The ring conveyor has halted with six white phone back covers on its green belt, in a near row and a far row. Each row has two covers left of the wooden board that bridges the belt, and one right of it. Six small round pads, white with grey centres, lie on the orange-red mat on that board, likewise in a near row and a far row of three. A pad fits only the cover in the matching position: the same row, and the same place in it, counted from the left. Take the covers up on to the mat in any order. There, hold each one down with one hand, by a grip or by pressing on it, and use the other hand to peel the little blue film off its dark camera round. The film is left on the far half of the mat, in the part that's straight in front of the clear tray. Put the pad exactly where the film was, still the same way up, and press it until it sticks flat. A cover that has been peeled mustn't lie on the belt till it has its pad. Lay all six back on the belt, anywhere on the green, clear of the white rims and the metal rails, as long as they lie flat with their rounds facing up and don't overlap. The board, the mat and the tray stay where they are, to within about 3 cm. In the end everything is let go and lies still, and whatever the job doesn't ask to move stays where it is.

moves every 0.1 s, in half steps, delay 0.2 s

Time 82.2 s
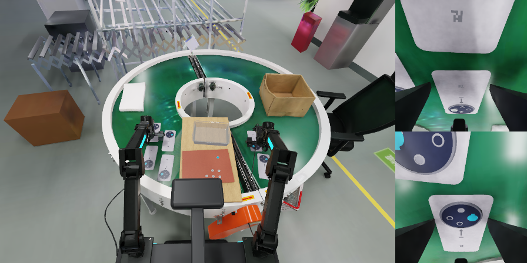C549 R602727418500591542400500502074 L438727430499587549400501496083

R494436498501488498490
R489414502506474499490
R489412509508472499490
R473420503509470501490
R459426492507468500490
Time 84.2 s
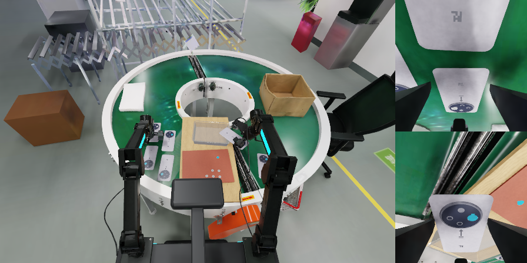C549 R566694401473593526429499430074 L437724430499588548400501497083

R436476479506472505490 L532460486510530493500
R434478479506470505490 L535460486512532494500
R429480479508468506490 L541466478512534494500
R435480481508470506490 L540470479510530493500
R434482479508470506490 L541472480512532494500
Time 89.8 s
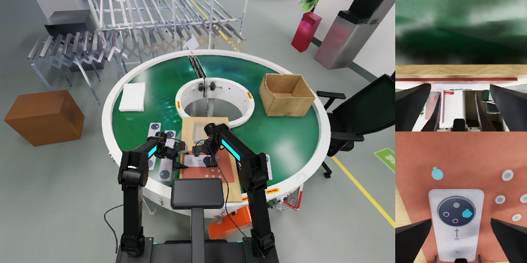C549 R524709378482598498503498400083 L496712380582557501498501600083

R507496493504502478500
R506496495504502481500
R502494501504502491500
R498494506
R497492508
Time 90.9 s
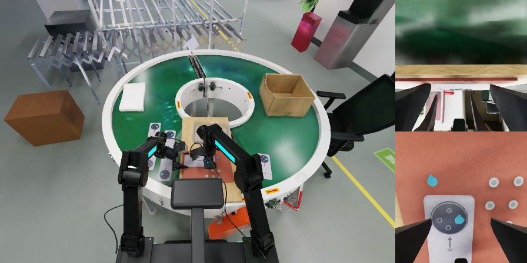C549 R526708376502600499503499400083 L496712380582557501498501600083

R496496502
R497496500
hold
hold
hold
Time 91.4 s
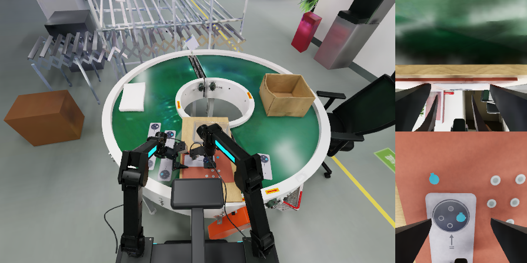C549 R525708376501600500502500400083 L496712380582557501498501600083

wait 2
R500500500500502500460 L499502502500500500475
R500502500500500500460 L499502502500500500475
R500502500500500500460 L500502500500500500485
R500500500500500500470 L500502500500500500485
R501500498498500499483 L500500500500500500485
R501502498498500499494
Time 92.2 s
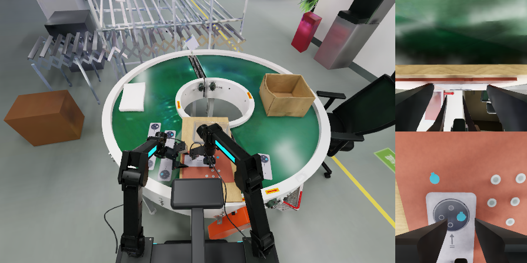C549 R525708376500600500502500400032 L496712380582557502498501600074

R502508501
R502514501
R500518500
R500522500
R500522500
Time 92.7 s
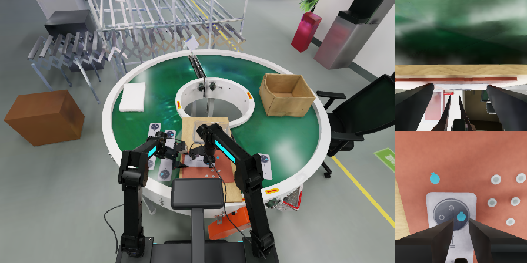C549 R525708376500600500502500400020 L496712380582557502498501600074

R500516500
R500510500
R500506500
R500506500
R500506500
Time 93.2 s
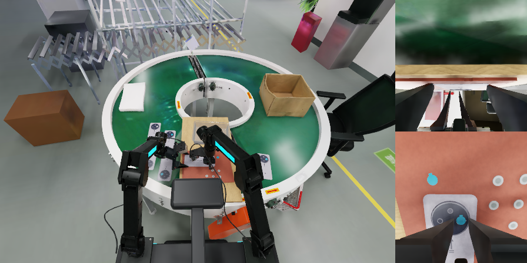C549 R525710376500600500502500400020 L496712380582557502498501600074

hold
hold
R502502501500500500479
R502502501500500500479
R499502502500500500489
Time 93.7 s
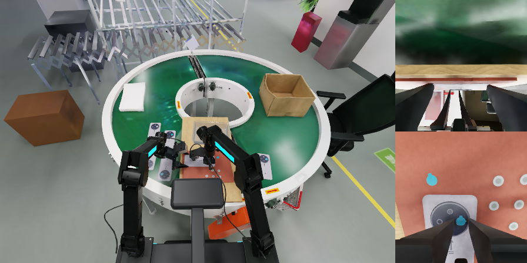C549 R525711376500600500502500400016 L496712380582557501498501600074

R500502500500500500489
R506486502500502500489
R512472504500506500490
R540472509500518500490
R561478512501528498490
R560482509500528500490
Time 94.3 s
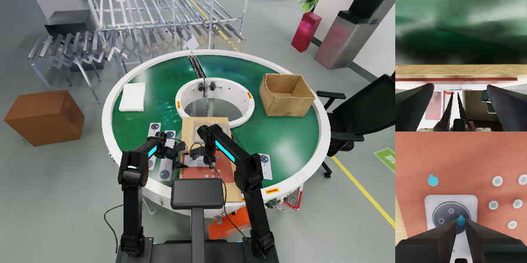C549 R526709377500600499500499400011 L496712380582557501498501600074

R547488507500522500490
R535494503500518500490
R528496503502516501490
R522494504503512500490
R516492504504510501490
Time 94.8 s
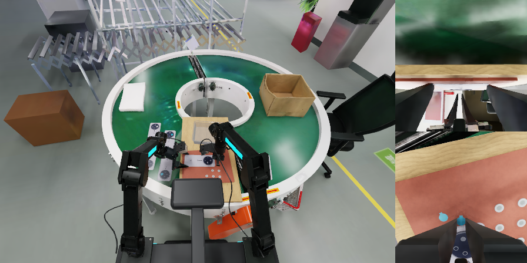C549 R539709379501600498482498402011 L496712380582557501498501600074

R509496501502506501490
R504500501
R500504500
R500506500
R500504500
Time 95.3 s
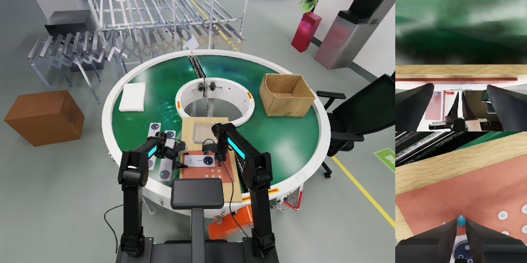C549 R541711379500600499477499403011 L496712380582557501498501600074

hold
R500494500
R500494500
R500496500
R500496500
R500496500
R500496500
R500496500
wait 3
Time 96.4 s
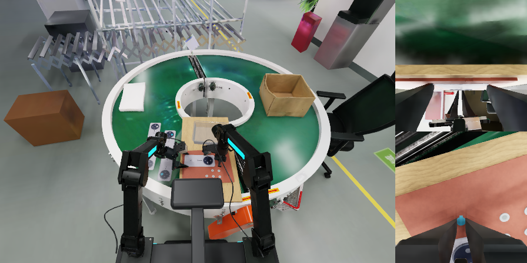C549 R541712380500600499477499403011 L496712380582557501498501600074

hold
R498500499500502500514
R498500499500502500513
R499486494500500500509
R498472489
R497474470
R493482455
R491492451
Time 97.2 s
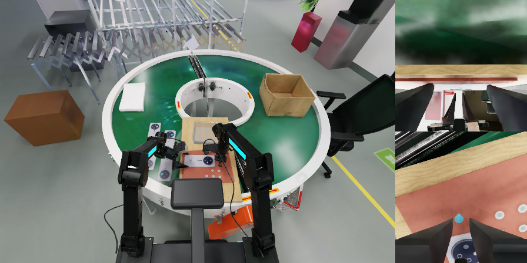C549 R542709378500600499476499403023 L496712380582557501498501600074

R491498461
R492502470
R493502473
R494508478
R494512484
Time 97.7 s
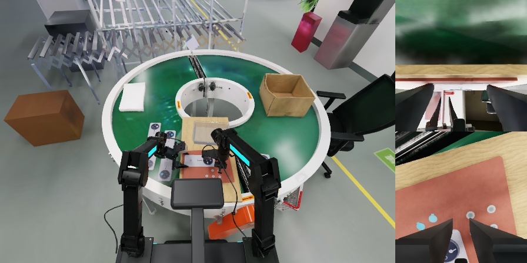C549 R540707368500600499476499403023 L496712380582557501498501600074

R496516495
R497514500
R498510503
R499512502
R499514502
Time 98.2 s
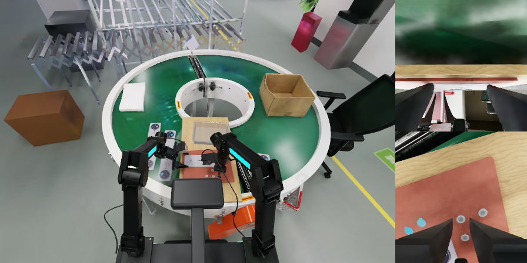C549 R540709364500600499476499403023 L496712380582557501498501600074

R499514502
R498514503
R499510502
R499508502
R499506502
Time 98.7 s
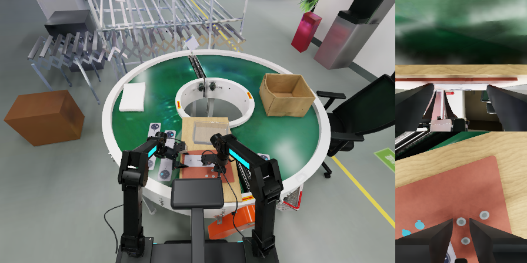C549 R540711364500600500476500403023 L496712380582557501498501600074

R499506502
R499504502
R499504502
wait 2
R500502500500500500477
R500502500500500500477
R501502506503500500489
R501502506503500500489
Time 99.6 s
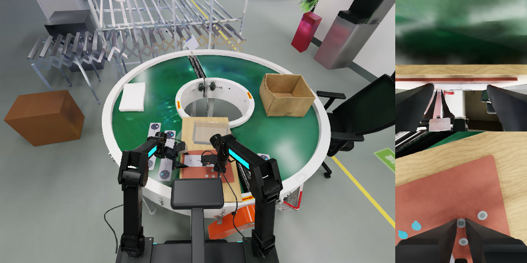C549 R539712364500600498476498403011 L496712380582557501498501600074

R500486507503500500489
R497472508
R478464521
R464468523
R462478519
R480486503494502498490
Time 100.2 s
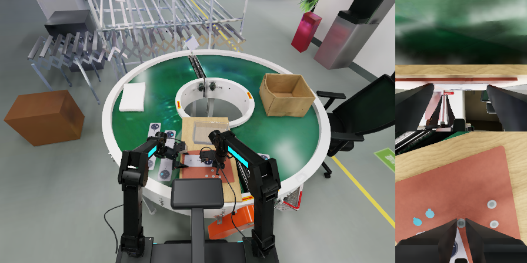C549 R538708368499600502476502403012 L496712380582557501498501600074

R486496499494502498490
R483500503494500498490
R482502504
R487500501
R490500500
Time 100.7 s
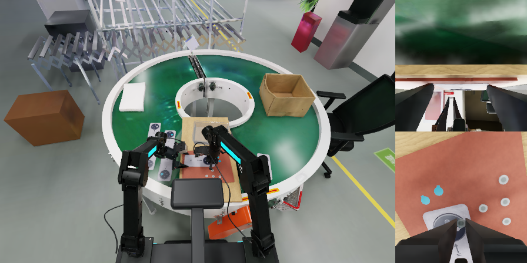C549 R529707374499600502476501403012 L496712380582557501498501600074

R491500499
R492500497
R492498497
R492498497
R496498492
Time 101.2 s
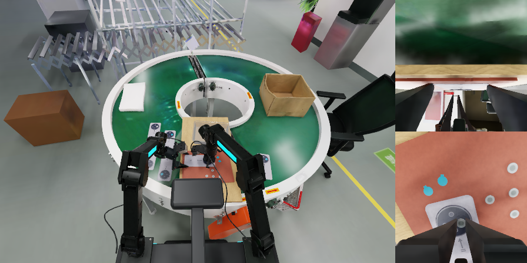C549 R526708377499600502476501403012 L496712380582557501498501600074

R500498490
R503496490
R503496490
R504494488
R504496488
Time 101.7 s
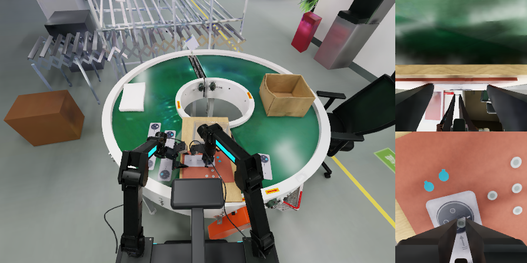C549 R525709378499600501476501403012 L496712380582557501498501600074

R503496492
R501496496
R500496497
hold
hold
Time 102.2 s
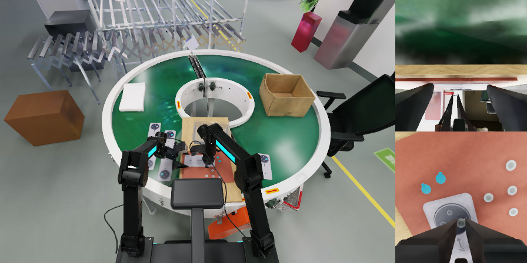C549 R526708376500600499476500403011 L496712380582557501498501600074

hold
R500504500
R499510502
R499516502
R499516502
R499516502
R499512502
R500510500
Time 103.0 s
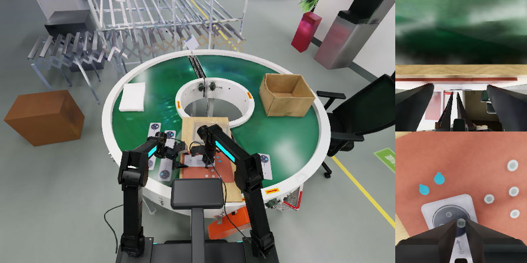C549 R526710376500600500476500403011 L496712380582557501498501600074

R499508502
R499506502
R499506502
R499506502
R499504502
R499504502
R499504502
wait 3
R499502502500500500514
R499502502500500500508
R500488500
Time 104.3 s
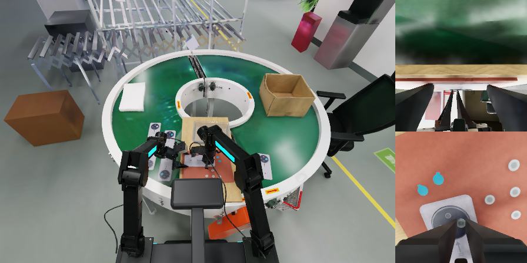C549 R525711376500600500476500403013 L496712380582557501498501600074

R497472493
R499476492
R503482492
R505488494
R506488495
